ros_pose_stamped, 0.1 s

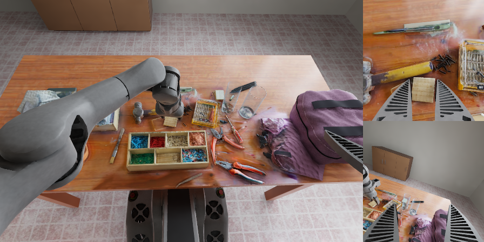R 349 -333 443, 92 1 -39, 12 -95 28, 119. L 646 25 24, 29 -3 -96, -13 -99 -1, 61. Camera 188 22 742, 52 -5 -85, -4 -100 3
right_pose: {position: {x: 0.3490, y: -0.3326, z: 0.4425}, orientation: {x: 0.823, y: 0.129, z: 0.547, w: 0.083}}
right_gripper: {position: 0.1189}
left_pose: {position: {x: 0.6458, y: 0.0247, z: 0.0235}, orientation: {x: 0.987, y: -0.065, z: 0.149, w: 0.007}}
left_gripper: {position: 0.0614}

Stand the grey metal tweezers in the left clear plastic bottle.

left_pose: {position: {x: 0.6444, y: 0.0264, z: 0.0450}, orientation: {x: 0.987, y: -0.066, z: 0.149, w: 0.005}}
left_gripper: {position: 0.0611}
